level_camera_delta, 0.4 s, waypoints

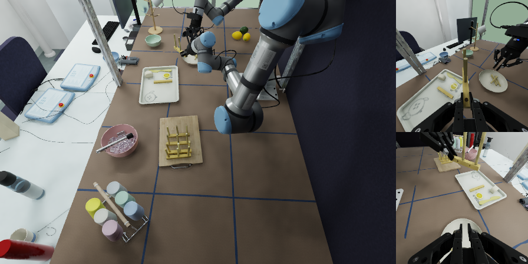R -49 841 1387, -23 83 -52, -94 -4 35, 17. L -90 770 1138, -45 66 61, 81 0 59, 18. Camera 1015, -1 82 57, 100 1 0

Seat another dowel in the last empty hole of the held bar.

R529567595564492475499 L500500500500500500482
